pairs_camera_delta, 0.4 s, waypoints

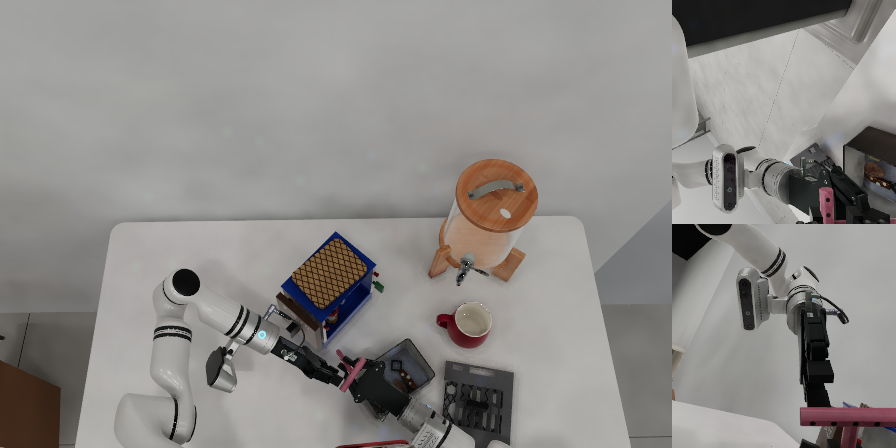R 18 269 1156, -81 -56 19, 56 -83 -3, 9. L -6 278 1104, 79 52 34, -26 -22 94, 24. Camera 1328, -1 -44 -90

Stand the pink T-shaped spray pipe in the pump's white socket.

R: position x=+31 y=-48 z=+43 rotation rx=-21.4 ry=+9.1 rz=+2.5 grip=-9 | L: position x=-14 y=-10 z=-3 rotation rx=+26.7 ry=-2.5 rz=+4.6 grip=+1
